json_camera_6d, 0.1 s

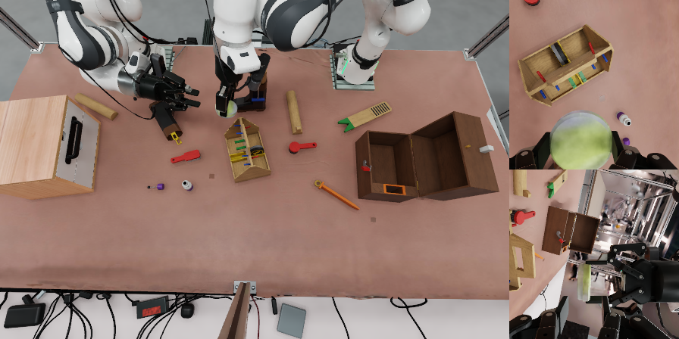R -184 -222 698, 97 25 -1, 13 -53 -84, 41. L -87 -195 695, -16 53 83, -25 80 -55, 67. Camera 936, 0 -32 -95
{"right": {"position": [-0.184, -0.222, 0.698], "rotation": [0.215, -0.808, 0.548, 0.125, -0.534, -0.836], "gripper": 0.041}, "left": {"position": [-0.087, -0.195, 0.695], "rotation": [0.956, 0.294, -0.003, -0.247, 0.797, -0.552], "gripper": 0.067}}

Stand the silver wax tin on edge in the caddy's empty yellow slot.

{"right": {"position": [-0.184, -0.222, 0.698], "rotation": [0.213, -0.809, 0.547, 0.126, -0.533, -0.837], "gripper": 0.042}, "left": {"position": [-0.092, -0.198, 0.692], "rotation": [0.964, 0.265, -0.017, -0.228, 0.794, -0.564], "gripper": 0.027}}
